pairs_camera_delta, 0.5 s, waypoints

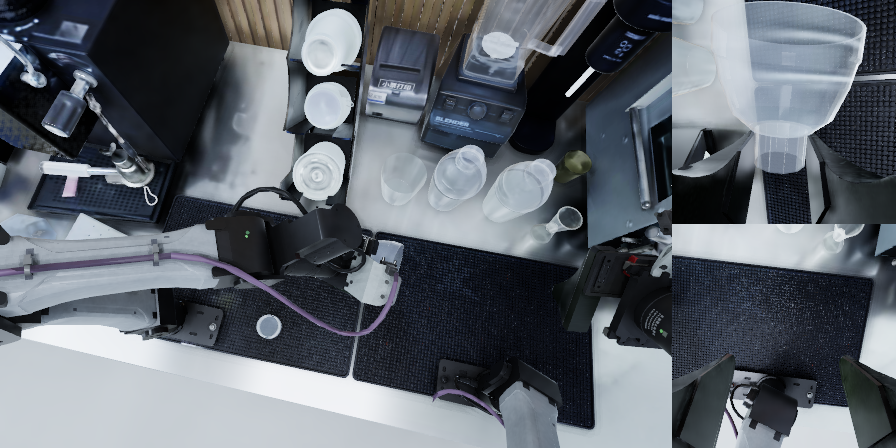R 330 87 453, 5 -37 93, 100 8 -3, 86. L 28 55 622, 66 15 74, -28 96 6, 37. Camera 740, 0 -32 -95

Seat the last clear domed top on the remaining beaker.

R: position x=+0 y=+0 z=+0 grip=+1 | L: position x=+25 y=-51 z=-20 rotation rx=+28.3 ry=-20.1 rz=+21.6 grip=-37
